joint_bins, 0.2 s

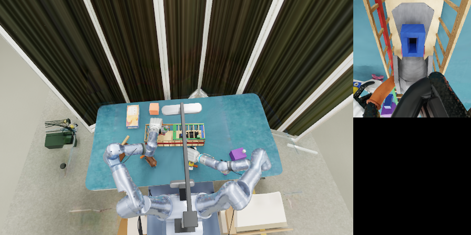R joints 40 -81 20 -112 -40 29 -113, 335 -94 61, -4 -10 -99, 32 94 -11, 64, tips -43 83 126, -59 136 143, -43 77 79, -57 76 66, -73 78 57. L joints -71 -76 -32 -97 -17 58 76, 507 118 166, -3 -41 -91, 100 -6 -1, 49, tips 16 88 127, 34 135 143, 30 84 80, 44 81 69, 59 84 56. Camera -103 22 1354, 51 -1 -86, -6 -100 -2

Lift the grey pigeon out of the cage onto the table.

126 127 130 128 130 126 124 181 128 128 128 128 128 128 128 128 128 128 128 128 128 128 128 127 132 127 126 124 128 130 0 128 128 128 128 128 128 128 128 128 128 128 128 128 128 128
